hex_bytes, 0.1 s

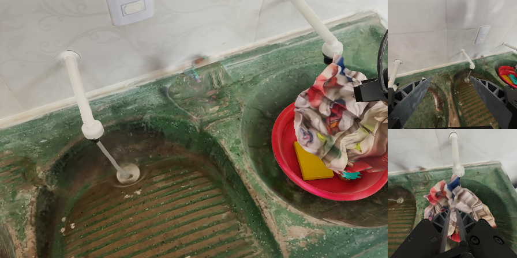R 300 533 389, -20 84 50, 96 6 28, 9. L -324 394 131, -6 58 81, 100 -2 8, 83. Camera 729, 0 86 50, 100 0 0

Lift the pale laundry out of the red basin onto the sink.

800800800800800800FFF800800800800800800000
